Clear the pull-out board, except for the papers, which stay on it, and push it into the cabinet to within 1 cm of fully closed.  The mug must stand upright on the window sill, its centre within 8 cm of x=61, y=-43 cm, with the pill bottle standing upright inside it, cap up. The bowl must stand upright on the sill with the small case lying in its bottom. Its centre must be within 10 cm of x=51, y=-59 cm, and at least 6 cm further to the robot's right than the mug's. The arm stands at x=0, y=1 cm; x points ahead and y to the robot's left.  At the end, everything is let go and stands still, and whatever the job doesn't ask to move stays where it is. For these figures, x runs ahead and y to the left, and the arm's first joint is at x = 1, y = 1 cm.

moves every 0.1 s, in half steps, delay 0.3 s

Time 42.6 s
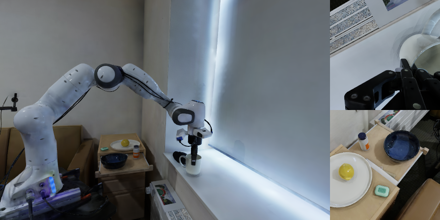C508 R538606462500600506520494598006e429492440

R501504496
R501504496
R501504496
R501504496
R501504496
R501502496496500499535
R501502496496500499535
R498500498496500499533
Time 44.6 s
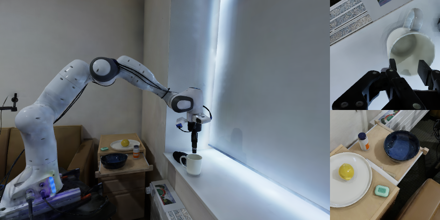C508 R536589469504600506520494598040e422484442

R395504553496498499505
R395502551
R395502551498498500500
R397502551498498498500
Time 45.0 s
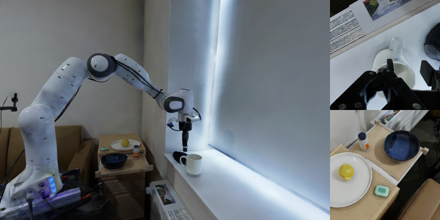C508 R525591480505600504519495598047e417480445

R397502551498498498505
R395502553498498498505
R397502553498498500505
R397504553498498500500
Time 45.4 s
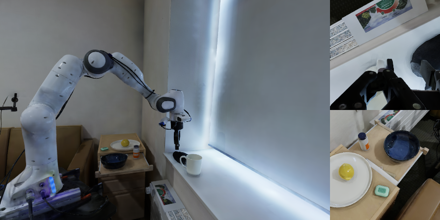C508 R514593490506600503519496598047e411476448

R399504553498496500500
R399504553498496498500
R401504553498496498505
R401504553498498498505
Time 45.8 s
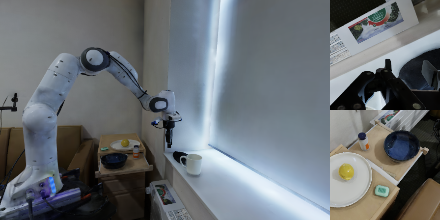C508 R503594500508600502518496598052e405473450

R403502552
R403502552498498500500
R405502552498498500500
R407504552496498497500
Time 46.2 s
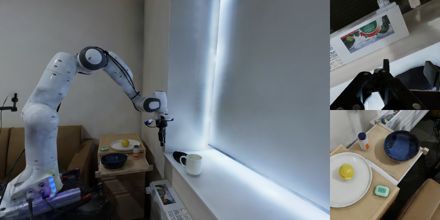C508 R492595511510600502517497599057e401471453

R409504555496496497505
R411506555498496498505
R411506555
R415506554498498498500
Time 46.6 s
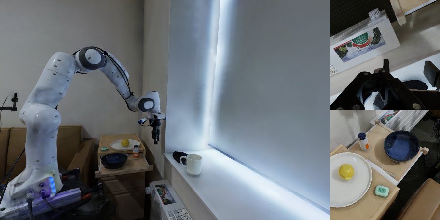C508 R482596522511599500516498599058e397470456

R417506554
R419508554496498497500
R420512559496498497505
R424514561496496497505
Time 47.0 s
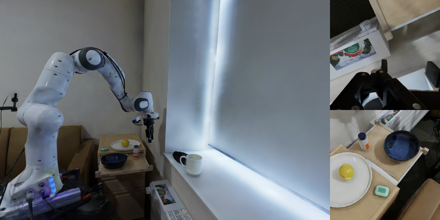C508 R471597532513599500515498599062e393470459

R427516564
R433516567
R437518569494498499500
R437518567494498499500
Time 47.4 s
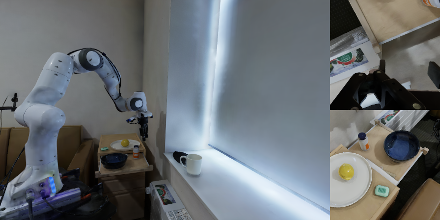C508 R460597543515599500514498599067e389471463

R437524567492498499505
R440528562492498499505
R447528553490498498500
R458526538490498498500
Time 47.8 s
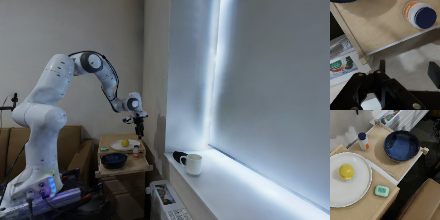C508 R451599555517599502513496599068e387474467

R470532522492500501500
R480534509492500501500
R486536502491500503500
R486534498493500503500
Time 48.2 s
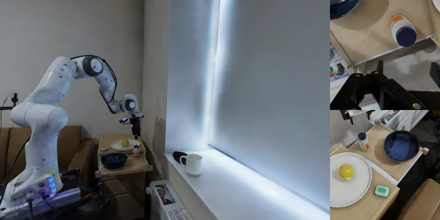C508 R445602563518598501512497599072e385478473

R486530500493500503500
R484524500
R484522498
R486524496
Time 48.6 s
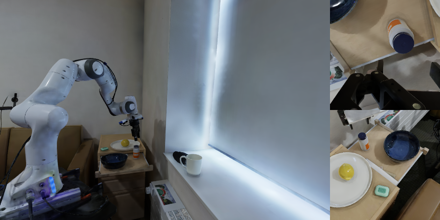C508 R444607564518598500512498599072e386480475

R486524496
R486520496
R486514496
R486508496
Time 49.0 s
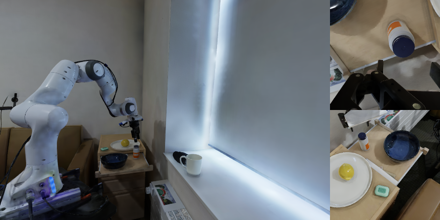C508 R444610565518598499513499599072e386482477

R488506496
R488506496
R486506496
R486506496
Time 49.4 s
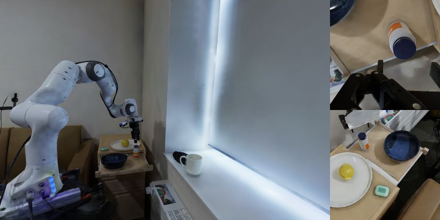C508 R444610565518598498513499599072e386483477

R486506496
R486506496
R486506496
R489506494
R491504493
R495502493
R497500493
R497500493
R497500493
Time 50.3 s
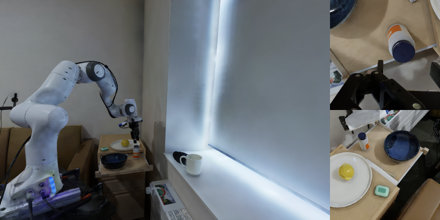C508 R443611565517598498512500599072e386483477

R497500493
R497500493
R497500493
R497500493
R499500494
R499498494
R499498496
R499496496
R499496496
R499496496
R499496496
R499496496
R501496496
R500496498
R500496498
R498512502
R497526504
R497532504
R499538508
R502536510
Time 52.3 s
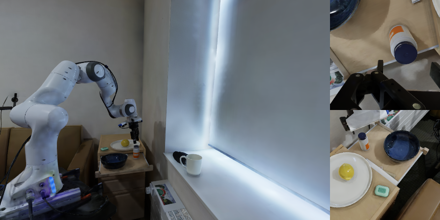C508 R442612564517599497512501599072e386483478

R504532515
R507528519505498497500
R509520522507498497500
R509520524507498497500
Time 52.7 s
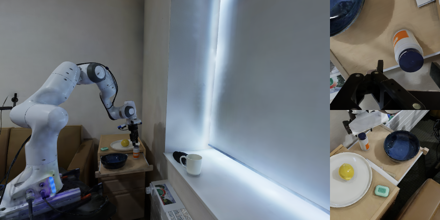C508 R441617563516599495513503599072e386485479

R509522522507500497500
R509524522505500497500
R509522522505500497500
R511516522507498497500
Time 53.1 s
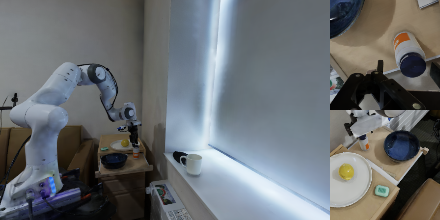C508 R441619563516599495512503599072e387486480

R511512522507498497500
R513508520507498497500
R513506520505498497500
R511506520505498497500
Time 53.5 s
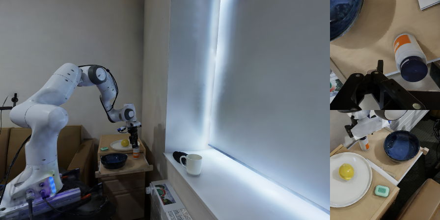C508 R440621563516599495513503599072e387487480

R511506520
R511506518
R511506518
R511506518
R511506518
R511506518
R510506516
R508506511
R507504507
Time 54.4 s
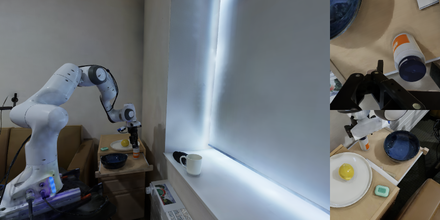C508 R441621564517598496512502599072e387488481

R506502503
R506500501
R506500501
R504498501
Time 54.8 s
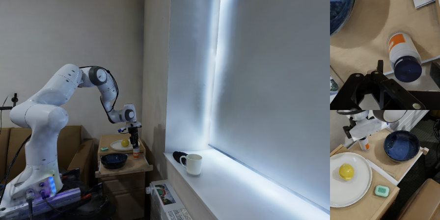C508 R441622565517598497512501599072e387489481

R504498501
R504498501
R504500501
R504500499
R504500499
R504500499
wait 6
R498500500500500500460
R498500500500500500460
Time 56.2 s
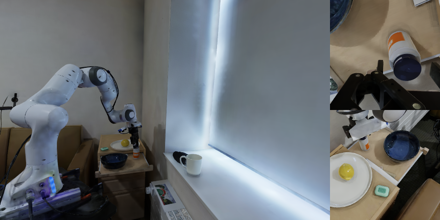C508 R442622565518598497512501599072e387489482

R500500500500500500460
R500500498500500500460
R500500498500500500460
R500500498500500502460
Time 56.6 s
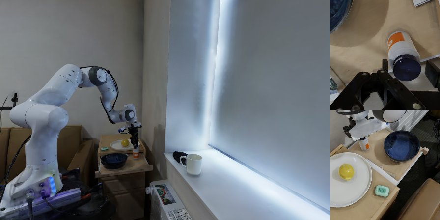C508 R442622565518598497512501599051e387489482

R500500498500500502460
R500500498500500502460
hold
hold
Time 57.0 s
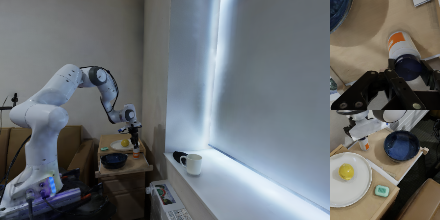C508 R442622565518598497512501599043e387489482

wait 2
R500480498
R500462498
R498422498
R497386495
R493366493
R492360489
R488388484
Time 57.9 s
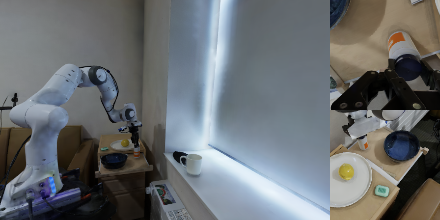C508 R443617567518598498512499599043e386486480

R486418484
R485456481
R485480481
R484492483
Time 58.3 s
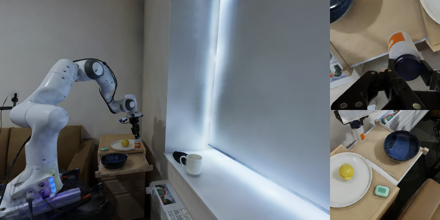C508 R444599568519598499513499599043e385480475

R484492483
R486490486
R486490486
R486490486
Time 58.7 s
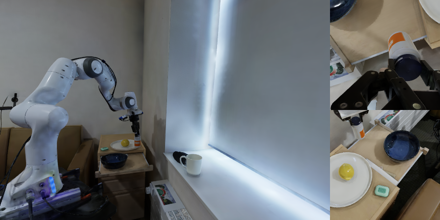C508 R444598567519598498513499599043e384478474

R486490486
R486490486
R486490486
R486488488
R487488492
R489490494
R490494496
R492498499
